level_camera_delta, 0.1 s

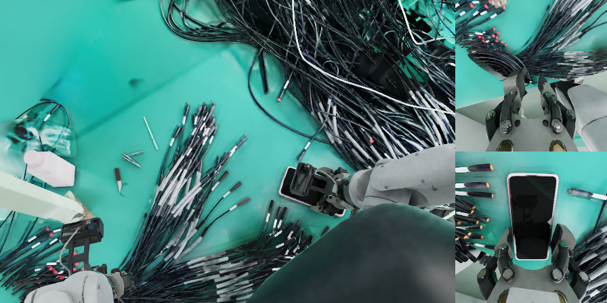R 221 1007 189, -35 92 15, 34 -2 94, 81. L -216 839 -11, -3 99 15, 97 0 23, 22. Camera 1018, 0 96 28, 100 0 0

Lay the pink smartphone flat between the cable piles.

R500500500500500500509 L500500500500500500501
